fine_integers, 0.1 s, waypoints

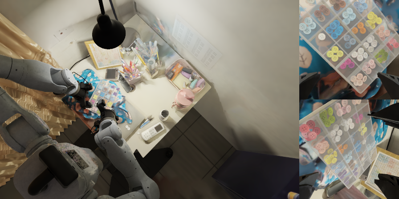R 264 155 118, 31 61 -73, 5 75 65, 79. L 208 259 100, 5 -23 -97, -37 -91 20, 79. Camera 304 -122 1172, 13 14 -98, 72 -69 0
26356,15454,11779,2247,26761,9867,7880,20770,25893,9968,28679,-5408,1424,7880

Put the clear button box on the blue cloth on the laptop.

26882,15298,12563,2469,26670,9625,7880,21077,26359,10550,28728,-5638,1338,7880
